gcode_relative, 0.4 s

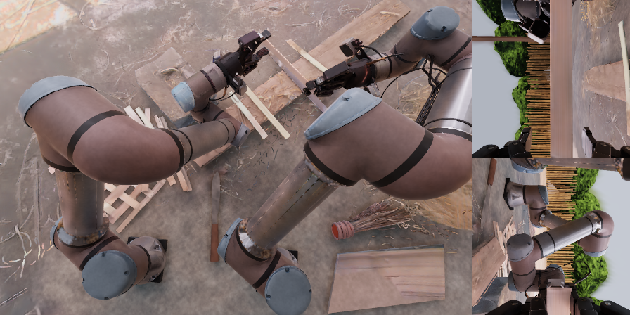R 537 -271 271, -35 94 0, 1 1 100, 27. L 681 -142 274, 66 -75 0, 0 0 -100, 62. Camera 178 -109 837, 24 5 -97, 7 -100 -4

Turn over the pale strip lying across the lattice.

T1 G91 G1 X0.0 Y0.0 Z0.0 A0.0 B0.0 C0.0 S0.0
T2 G91 G1 X0.3 Y-0.1 Z-4.3 A0.1 B0.1 C0.0 S6.0
